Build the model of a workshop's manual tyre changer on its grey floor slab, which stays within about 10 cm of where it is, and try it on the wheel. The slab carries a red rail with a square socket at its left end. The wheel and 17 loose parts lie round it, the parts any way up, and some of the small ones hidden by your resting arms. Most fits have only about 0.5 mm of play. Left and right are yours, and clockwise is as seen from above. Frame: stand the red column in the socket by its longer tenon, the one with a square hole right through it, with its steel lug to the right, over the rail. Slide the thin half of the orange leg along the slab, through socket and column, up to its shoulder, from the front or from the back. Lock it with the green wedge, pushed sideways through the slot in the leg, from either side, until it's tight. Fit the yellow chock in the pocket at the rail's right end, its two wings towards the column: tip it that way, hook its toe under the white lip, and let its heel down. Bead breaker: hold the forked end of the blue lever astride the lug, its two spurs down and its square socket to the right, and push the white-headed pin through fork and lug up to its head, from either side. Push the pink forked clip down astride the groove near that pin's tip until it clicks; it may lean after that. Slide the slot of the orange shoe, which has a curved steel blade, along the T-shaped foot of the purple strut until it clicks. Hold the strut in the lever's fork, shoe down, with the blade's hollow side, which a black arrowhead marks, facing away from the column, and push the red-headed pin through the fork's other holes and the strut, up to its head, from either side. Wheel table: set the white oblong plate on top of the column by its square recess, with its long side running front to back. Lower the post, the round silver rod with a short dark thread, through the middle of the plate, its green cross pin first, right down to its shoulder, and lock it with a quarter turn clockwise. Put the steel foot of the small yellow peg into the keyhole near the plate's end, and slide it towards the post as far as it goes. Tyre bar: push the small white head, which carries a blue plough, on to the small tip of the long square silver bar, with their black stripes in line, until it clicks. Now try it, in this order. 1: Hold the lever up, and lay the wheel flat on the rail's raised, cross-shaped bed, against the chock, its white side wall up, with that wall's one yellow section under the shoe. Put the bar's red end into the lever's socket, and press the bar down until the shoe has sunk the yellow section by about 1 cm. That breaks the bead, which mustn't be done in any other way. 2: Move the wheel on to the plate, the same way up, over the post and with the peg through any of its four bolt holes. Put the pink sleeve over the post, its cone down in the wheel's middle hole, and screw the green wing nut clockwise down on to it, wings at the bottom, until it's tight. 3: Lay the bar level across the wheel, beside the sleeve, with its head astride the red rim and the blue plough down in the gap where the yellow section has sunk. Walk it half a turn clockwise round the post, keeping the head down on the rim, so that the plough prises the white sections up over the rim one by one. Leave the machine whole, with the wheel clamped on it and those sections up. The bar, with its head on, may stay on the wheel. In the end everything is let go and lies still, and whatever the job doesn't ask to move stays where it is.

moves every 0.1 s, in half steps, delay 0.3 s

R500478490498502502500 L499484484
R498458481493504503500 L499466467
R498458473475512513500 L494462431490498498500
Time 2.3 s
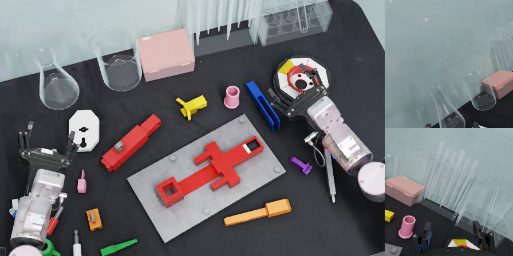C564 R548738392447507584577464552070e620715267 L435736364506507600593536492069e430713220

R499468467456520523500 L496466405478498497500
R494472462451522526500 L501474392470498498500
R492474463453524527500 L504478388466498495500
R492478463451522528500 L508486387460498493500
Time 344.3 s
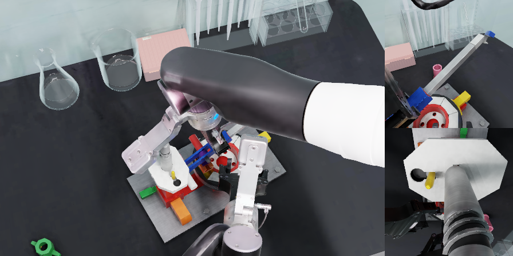C564 R512734355515599509448501585018e565639312 L526749351510557582599500488048e466723241

L501504506
L502504511
L503504513
R500502500 L503504515498502500500
L503504515e489490524
L501504515e488488526
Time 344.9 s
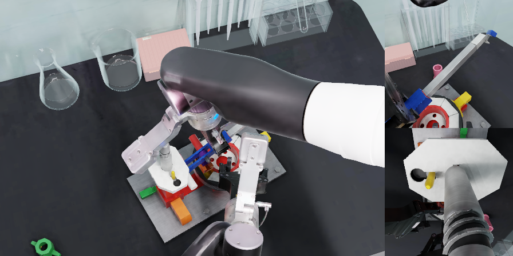C564 R512734355515599509448501585018e565639312 L526750353510557582599500488048e466722243

R500502502 L499504516
L498506510
L503506507
L504508509
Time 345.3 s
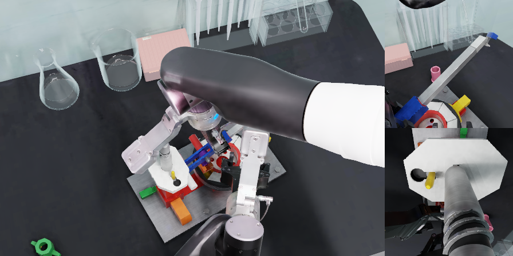C564 R512734355515599509448500585018e565639312 L527751356511558581599500487048e465721246

L502510511e490490518
L502510511e489488522
L497510512
L496508507
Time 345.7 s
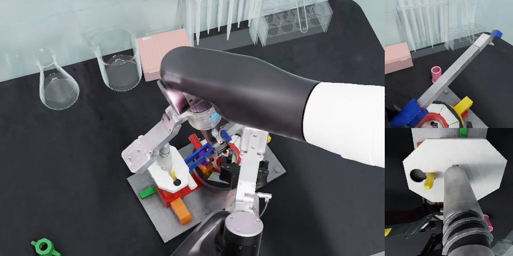C564 R512735355515599509448500585018e565639312 L528753357511558581599499487048e465720248

L501510504
L503512505
L500500500
L500500500
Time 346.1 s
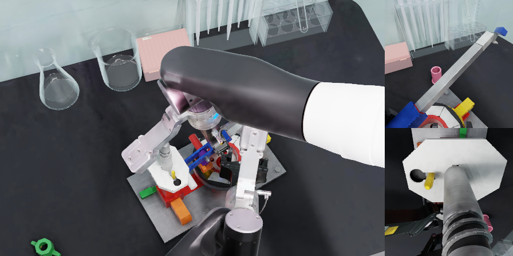C564 R512735355515599509448500585018e565639312 L527754359511558581599500487048e464719250

hold
L498504502
hold
hold
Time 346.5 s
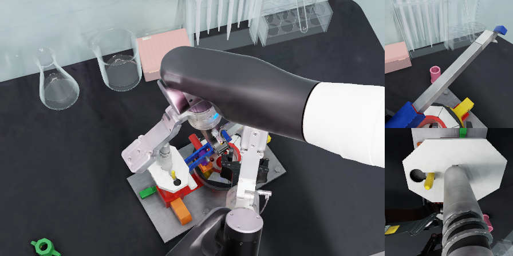C564 R512735355515599509448500585018e565639312 L527755359511558581599500487048e464719251

L500506502
L502512502
L502514502498502500500
L502510500
L500506500
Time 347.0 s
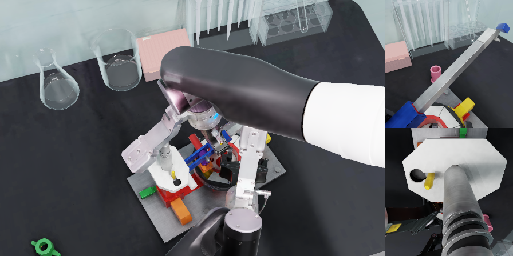C564 R512735355515599509448500585018e565639312 L527756360511558581599500487048e464719251

L500508500e489492512
L500510500e489492514
L495506503
L496504499
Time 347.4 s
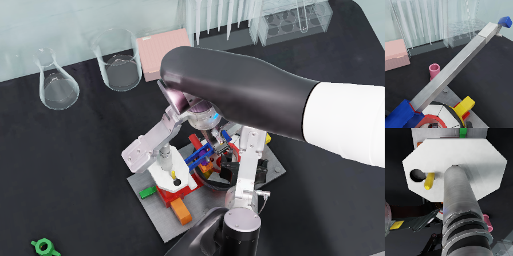C564 R512735355515599509448500585018e565639312 L528758359512558580599498486048e464719251

hold
hold
L498500500500500500460
L498500500500500500460
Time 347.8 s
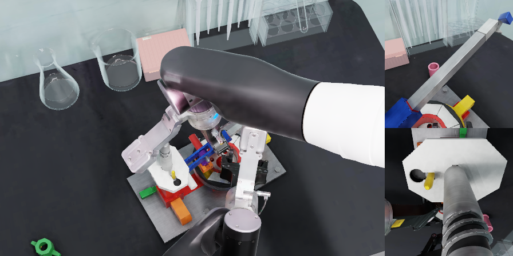C564 R512735355515599509448500585018e565639312 L527759360512558581599499486048e463718252

L500500500500500500463
L500500500500500500463
L500500500500500500463
hold
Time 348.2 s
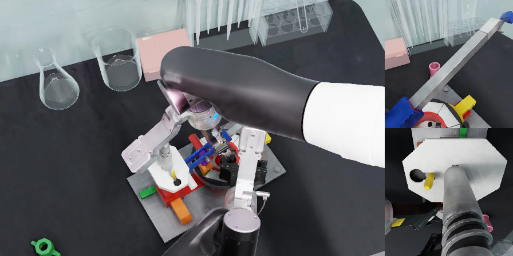C564 R512735355515599509448500585018e565639312 L527759360511558581599500486038e463718252

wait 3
L500498498500498500490
L500498498500494500490
L501496496502492498490
L500496498502494498490
L502496492e495498503
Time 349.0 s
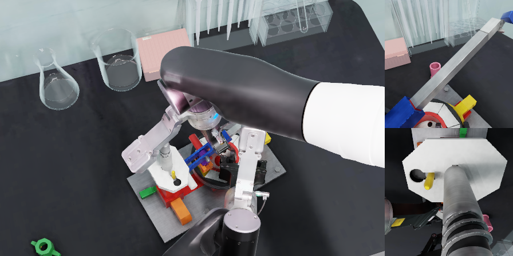C564 R512735355515599509448500585018e565639312 L527759359510558581599500488038e463718252

L504494489e493498505
L505492487
L501492486
L507496477
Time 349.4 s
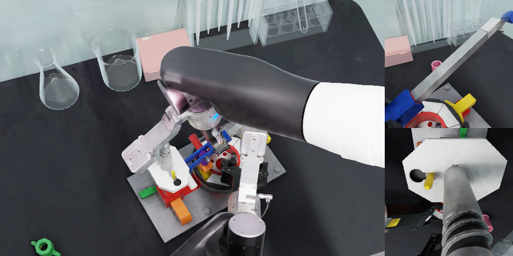C564 R512735355515599509448500585018e565639312 L528759358508558581600499490038e464718252

L510500472
L520500463
L524500456
L529498453e502506490
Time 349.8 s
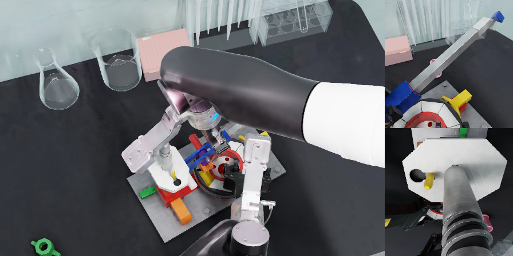C564 R512735355515599509448500585018e565639312 L529758353508557581600499490038e463719250

L529496459e503502495
L520496474
L512494480
L512490480
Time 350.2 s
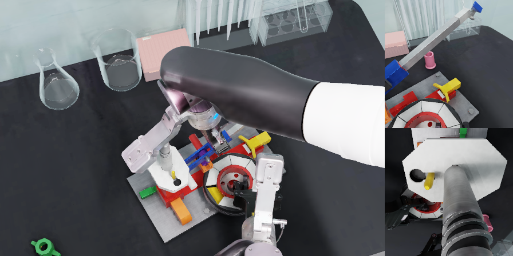C564 R512735355515599509448500585018e565639312 L534758345508558581600499490038e464721247

L514490483
L510494490
L508494491
L506492489
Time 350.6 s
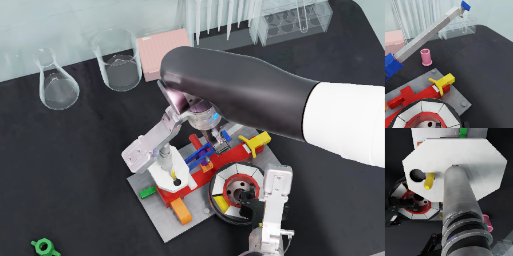C564 R512735355515599509448500585018e565639312 L536757341508558581600499491038e464721246

L509492486
L509494488
L508494490
L506494493
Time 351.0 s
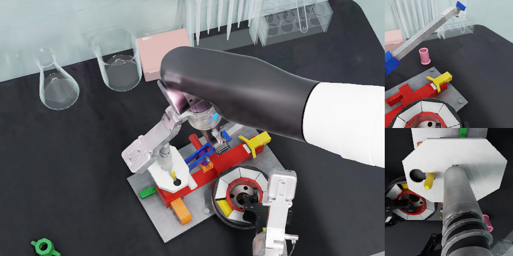C564 R512735355515599509448501585018e565639312 L537757339508558581600499491038e465722245

L505494497
L502496500
L502496500
hold
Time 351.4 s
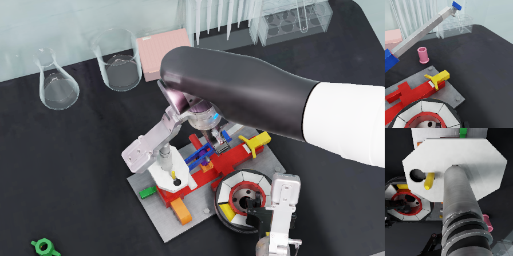C564 R512735355515599509448501585018e565639312 L538756337508558581600499490038e465722244

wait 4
R502506502494500511490
R505514503488500520490
R508518502484502525490
R506518501484502525490
R506518501485502523490
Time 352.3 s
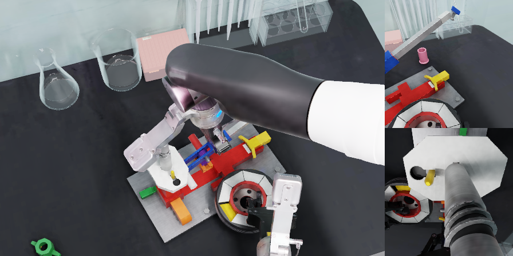C564 R512736356508600505447500585018e569640313 L539756337508557582600499491038e466722244

R506518501485502523490
R504518501484502525490
R504520501484502525490
R504520501485502523490
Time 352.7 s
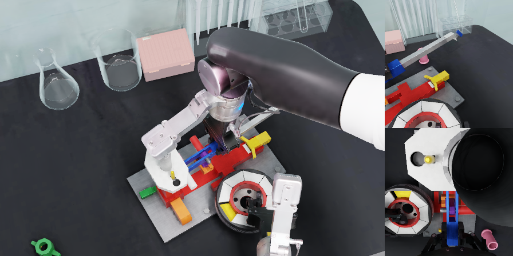C564 R513740356491599494447500585018e578645315 L539756337508557582600499491038e466722244

R502518500485502523490
R502518500485502523490
R500520500485502523490
R500510500491502514514
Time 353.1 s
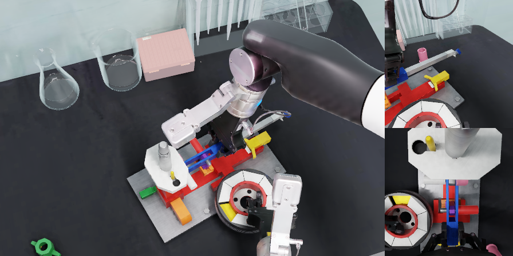C564 R513744356474595484447500585018e585652316 L539756337508557582600499491038e466722244

R500502498495502505509
R498500498498500502506
R503500503e496492501
R503500503e496490499
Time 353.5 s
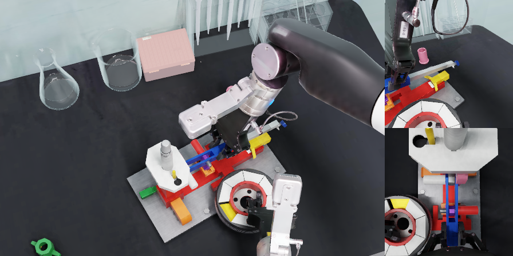C564 R513746356463590477447500585027e587656317 L539756337508557582600499491038e466722244

R507498506
R507490506
R509482506
R512470509
